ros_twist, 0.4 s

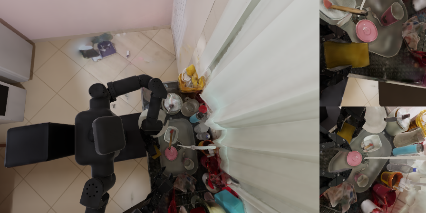R 322 -277 319, 44 36 -82, 64 -77 0, 50. L 239 -146 133, 15 -51 -85, -95 -30 1, 62. Camera 297 -35 1223, 3 21 -98, 99 -12 0

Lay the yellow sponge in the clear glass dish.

right_twist: {linear: {x: 0.000, y: 0.000, z: 0.000}, angular: {x: 0.00, y: 0.00, z: 0.00}}
right_gripper: {position: 0.050}
left_twist: {linear: {x: -0.001, y: 0.034, z: 0.164}, angular: {x: 0.00, y: 0.01, z: 0.00}}
left_gripper: {position: 0.050}
